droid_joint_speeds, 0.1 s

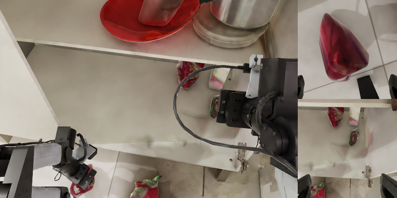R joints 10 64 101 -81 5 5, 239 -201 600, 72 5 -70, 6 -100 0, 81. L joints 11 76 14 -23 4 30, 146 245 165, 10 -6 -99, -33 -94 2, 98. Camera -93 -54 1031, 58 11 -81, 18 -98 0

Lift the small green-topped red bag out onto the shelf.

[0.00, 0.00, 0.00, 0.00, 0.00, 0.00, 0.17, 0.12, 0.07, -0.03, 0.01, 0.00, 0.07, 0.00]
